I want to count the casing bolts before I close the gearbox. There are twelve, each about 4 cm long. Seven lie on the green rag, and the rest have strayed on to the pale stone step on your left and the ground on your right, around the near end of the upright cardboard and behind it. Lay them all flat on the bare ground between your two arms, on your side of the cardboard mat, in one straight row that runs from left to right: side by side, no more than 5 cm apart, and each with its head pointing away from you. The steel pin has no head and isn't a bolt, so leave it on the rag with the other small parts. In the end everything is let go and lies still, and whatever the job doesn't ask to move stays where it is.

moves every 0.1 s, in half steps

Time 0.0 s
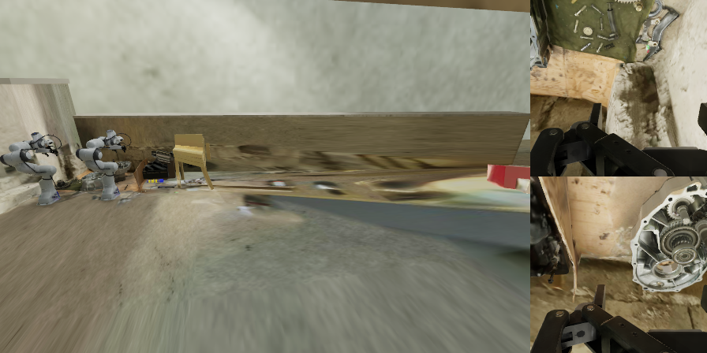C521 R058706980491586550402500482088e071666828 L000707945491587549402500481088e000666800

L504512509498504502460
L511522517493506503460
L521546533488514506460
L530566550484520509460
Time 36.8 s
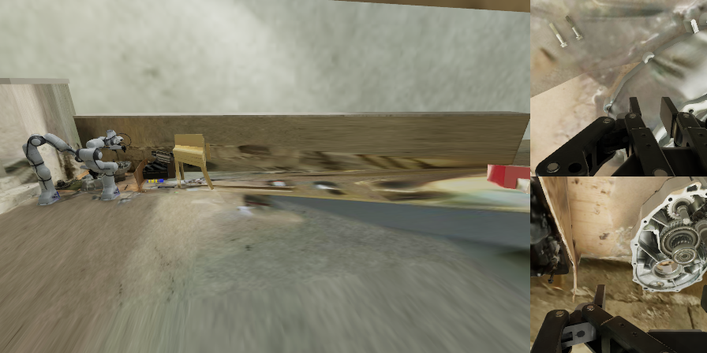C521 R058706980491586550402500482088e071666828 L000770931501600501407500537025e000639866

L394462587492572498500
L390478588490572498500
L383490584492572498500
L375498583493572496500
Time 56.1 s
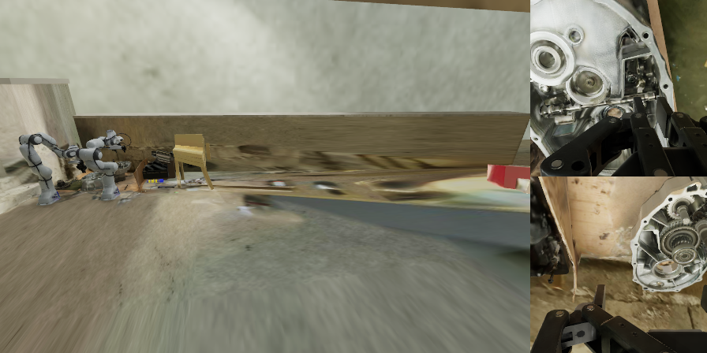C521 R058706980491586550402500482088e071666828 L000765967508599507401507511017e000638865

L360536612509522498500
L363556607509522496500
L385584593509522498500
L400604582508522500500
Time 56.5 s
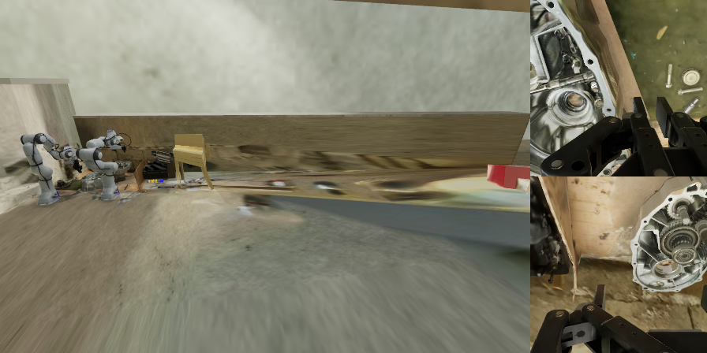C521 R058706980491586550402500482088e071666828 L000770978512599511403509521017e000639874

L427610568508518502500
L444608557508516502500
L461592545505512503500
L473576537503510503500
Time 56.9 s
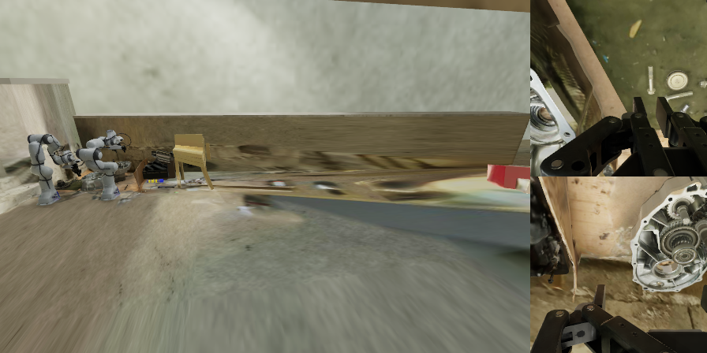C521 R058706980491586550402500482088e071666828 L000784982512598513404508527017e000642887

L482554533503506503500
L487538532
L487526530
L488518528
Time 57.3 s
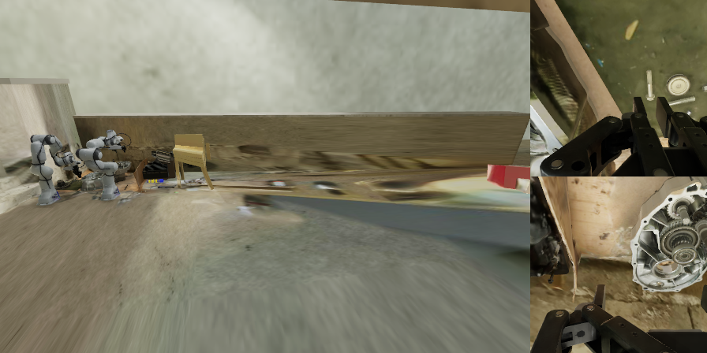C521 R058706980491586550402500482088e071666828 L000788982512598513404508528017e000644892

L486516526
L486516526
L486516524
L486516524
L489516522
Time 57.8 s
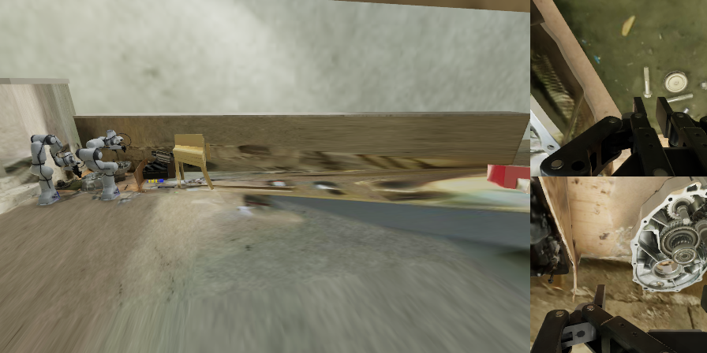C521 R058706980491586550402500482088e071666828 L000788984512598514404508528017e000645893

L492514517
L496510509
L499504504
hold
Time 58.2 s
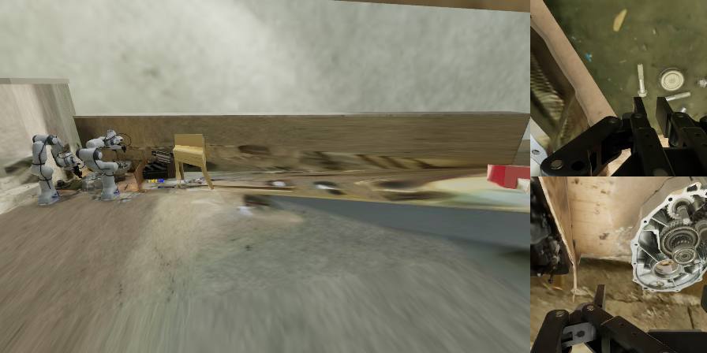C521 R058706980491586550402500482088e071666828 L000790986511598514405507529017e000646896

L501494496
L501492496
L501494496
L501494496
L501494496
L503494497
L503494497
L503494497
L503494495
L501496494
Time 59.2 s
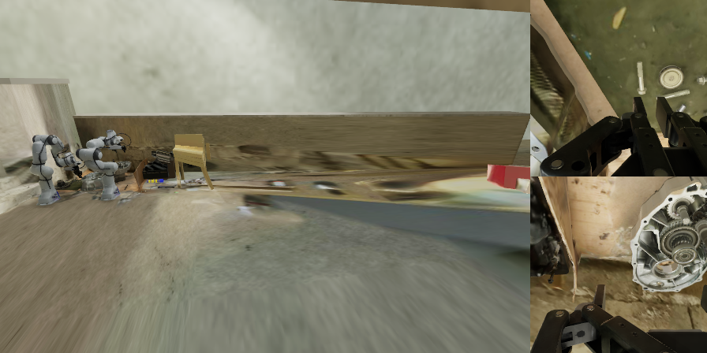C521 R058706980491586550402500482088e071666828 L000790987511598515405507530017e000646896

L502498492
L502500492
L501500494
hold
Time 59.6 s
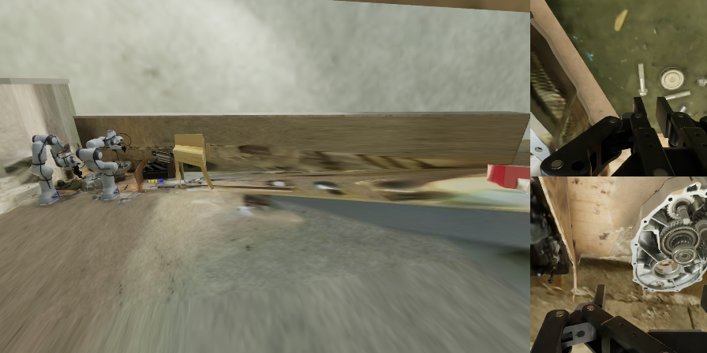C521 R058706980491586550402500482088e071666828 L000790986512598515405507529017e000646895

hold
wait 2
L499522496
L500540492
L498542491
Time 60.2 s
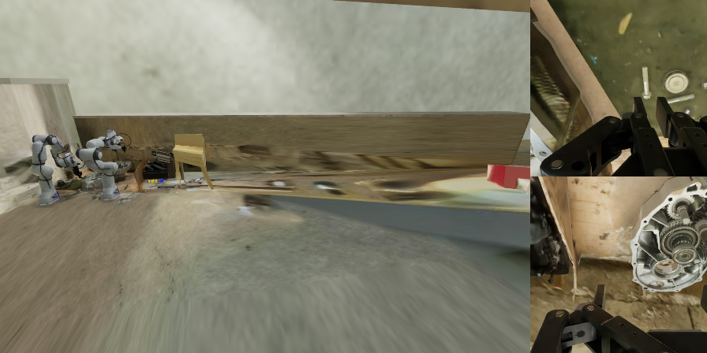C521 R058706980491586550402500482088e071666828 L000791984513598515405508530017e000646895

L493550494
L490554500
L490550506
L492546508
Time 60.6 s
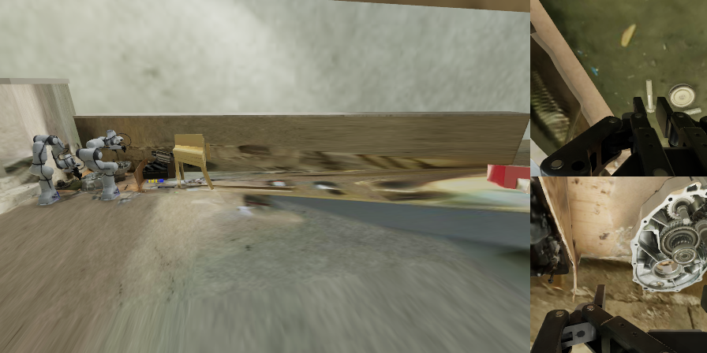C521 R058706980491586550402500482088e071666828 L000795982513598515405509530017e000647898

L493542513
L493536515
L492532517
L492528519
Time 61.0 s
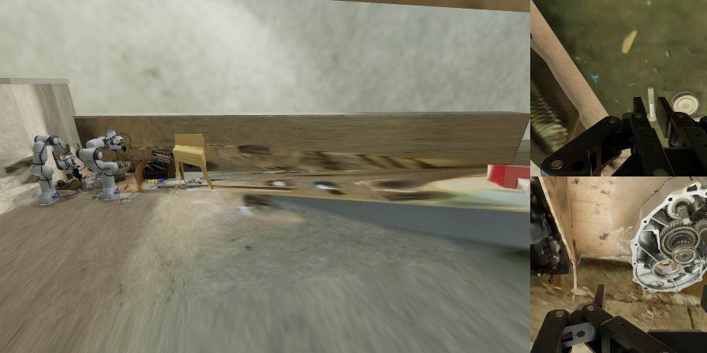C521 R058706980491586550402500482088e071666828 L000798982513598514405508530017e000648900

L491524521
L493524521
L493522521
L494524519
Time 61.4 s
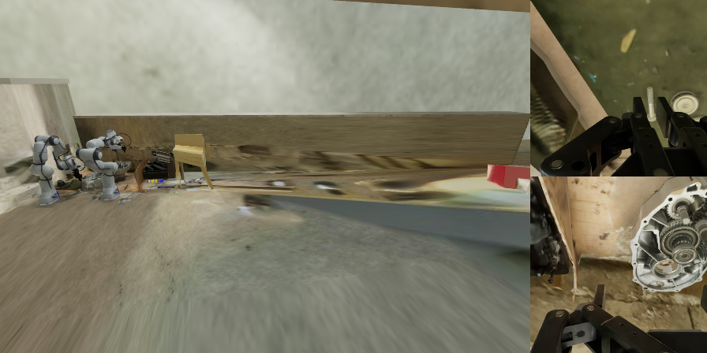C521 R058706980491586550402500482088e071666828 L000798982513598515405508530017e000649900

L494524517
L495520513
L496514509
L498510508
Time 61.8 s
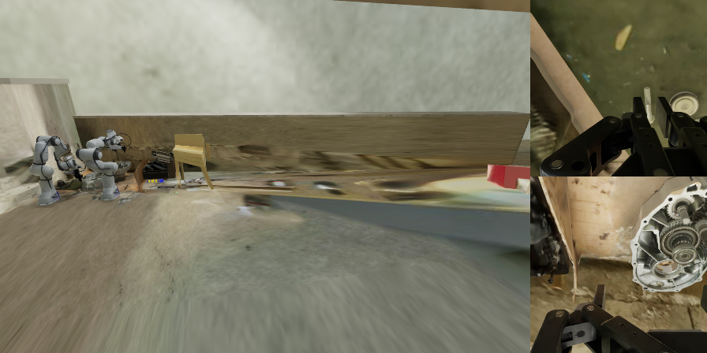C521 R058706980491586550402500482088e071666828 L000801984512598514405507530017e000650903

L499508506
L500506502
L500506502
L500506500
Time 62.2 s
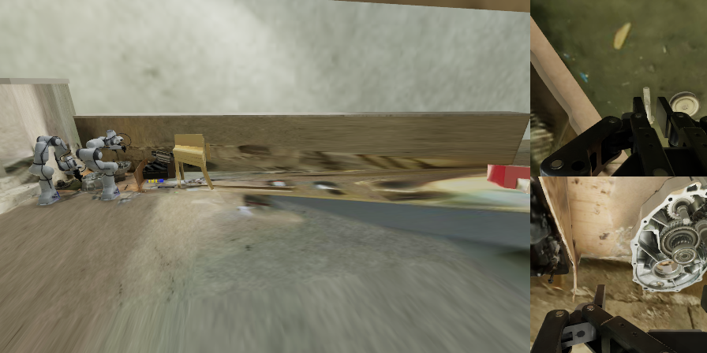C521 R058706980491586550402500482088e071666828 L000801984512598514405507530017e000651904

L500508502
L500508502
L500508502
L500508502
